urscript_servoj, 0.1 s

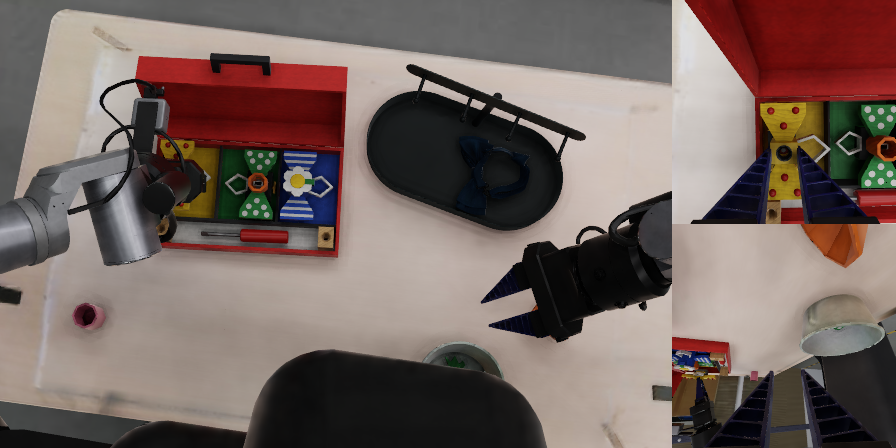R joints -28 -47 34 -71 -96 79 -22, 253 -183 116, -25 58 -78, -91 -42 -1, 31. L joints -45 58 -76 -90 33 45 15, 393 279 63, 40 3 -91, 9 -100 1, 28. Camera 137 10 1222, 18 2 -98, 14 -99 0
servoj([-0.4902, -0.8172, 0.5965, -1.2313, -1.6712, 1.3770, -0.3824]) # right
rq_move(179) # right
servoj([-0.7805, 1.0048, -1.3272, -1.5719, 0.5760, 0.7818, 0.2569]) # left
rq_move(187) # left

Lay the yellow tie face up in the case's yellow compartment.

rq_move(180) # right
servoj([-0.7742, 0.9905, -1.3306, -1.5511, 0.5683, 0.7715, 0.2572]) # left
rq_move(255) # left
